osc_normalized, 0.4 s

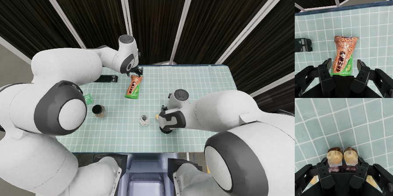R 386 -135 26, 0 0 -100, -20 -98 0, 66. L 615 140 131, 4 0 -100, -4 -100 0, 65. Camera 142 10 876, 38 3 -93, 7 -100 0

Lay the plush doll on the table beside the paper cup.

[0.003, 0.000, -0.001, 0.000, 0.003, -0.002, -0.99, 0.204, -0.035, -0.132, -0.009, -0.097, 0.000, -0.54]
